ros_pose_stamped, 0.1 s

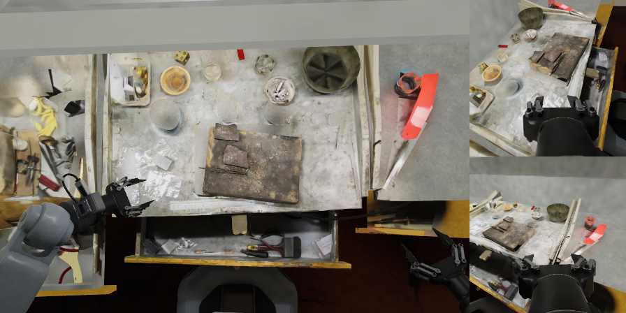R 295 -434 233, 73 34 -60, 41 -91 -2, 90. L 400 259 166, 33 -53 -78, -90 -43 -8, 59. Camera 307 18 1215, 18 1 -98, 2 -100 0
right_pose: {position: {x: 0.2953, y: -0.4340, z: 0.2326}, orientation: {x: -0.874, y: -0.183, z: -0.438, w: 0.102}}
right_gripper: {position: 0.0898}
left_pose: {position: {x: 0.4001, y: 0.2589, z: 0.1665}, orientation: {x: 0.793, y: -0.513, z: 0.298, w: 0.142}}
left_gripper: {position: 0.0588}

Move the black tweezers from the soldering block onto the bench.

left_pose: {position: {x: 0.4321, y: 0.2065, z: 0.1392}, orientation: {x: 0.747, y: -0.601, z: 0.241, w: 0.150}}
left_gripper: {position: 0.0446}
